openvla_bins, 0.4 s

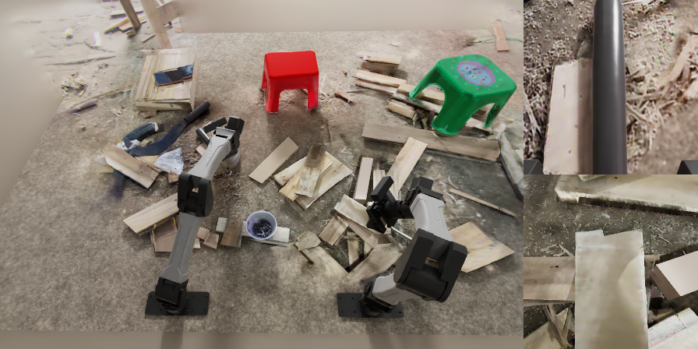R 389 158 983, -49 14 86, 64 -61 46, 61. L -164 -71 1204, -40 2 91, 80 -47 37, 29. Camera 986, -2 -55 -83

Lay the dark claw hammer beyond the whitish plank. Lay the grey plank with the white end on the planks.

128 129 128 129 128 128 170 128 128 126 128 128 127 35
